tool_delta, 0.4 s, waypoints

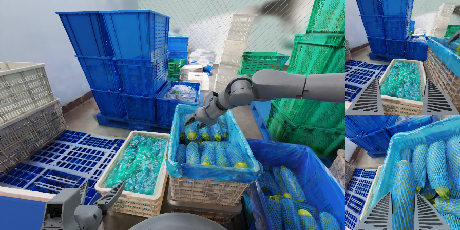R 101 424 601, -37 78 50, 91 41 2, 56. L -233 456 296, 1 38 93, 100 -1 0, 118. Base. Camera 995, 0 51 86, 100 0 0

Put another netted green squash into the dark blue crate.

R540539427499500500490 B500500499
